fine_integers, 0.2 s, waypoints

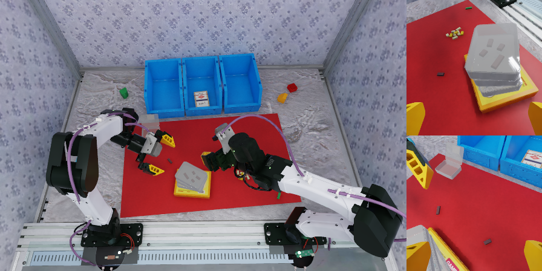R 241 -43 165, 62 56 -55, 63 -77 -8, 80. L 232 125 114, -24 -84 -48, -92 35 -15, 91. Camera -169 -5 950, 50 0 -86, -1 -100 -1
24097,-4266,16504,-23441,-7747,-12175,7975,23179,12547,11417,11644,-18585,8700,9078

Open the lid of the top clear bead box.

19742,-3959,17757,-21635,-8910,-12621,8503,23174,12541,11429,11649,-18564,8690,8910
